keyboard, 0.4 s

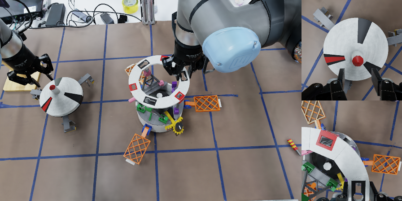R 81 522 327, 0 100 -2, 98 0 19, 34. L -414 593 362, 2 100 -1, 83 -1 56, 46. Camera 803, -4 91 42, 100 4 0

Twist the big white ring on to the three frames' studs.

R> f7 x34 L> f7 s1
